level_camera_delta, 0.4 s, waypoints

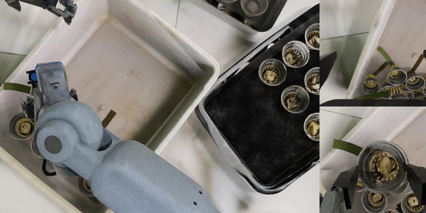R -224 1006 210, -31 88 37, 94 23 25, 56. L -226 979 363, -1 100 -5, 96 0 -28, 101. Camera 1189, 0 98 18, 100 0 0

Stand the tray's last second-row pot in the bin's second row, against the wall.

R488503504501493498490 L500500500500500500501
